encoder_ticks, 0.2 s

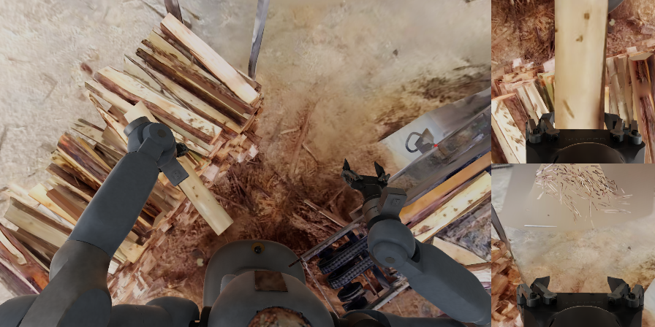R joints -150 -2 134 144 137 -24 70, 438 -273 1086, 78 -4 -63, -6 -100 -1, 86. L joints 73 74 -32 -109 -38 -27 46, 424 291 1059, 13 10 -99, -65 76 0, 73. Camera 220 59 1937, 23 1 -97, 4 -100 0
339,2023,3575,3682,3602,1773,2849,86,2884,2891,1681,809,1612,1746,2574,73

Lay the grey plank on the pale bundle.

334,1975,3569,3680,3596,1762,2843,86,2903,2901,1616,818,1585,1783,2605,32
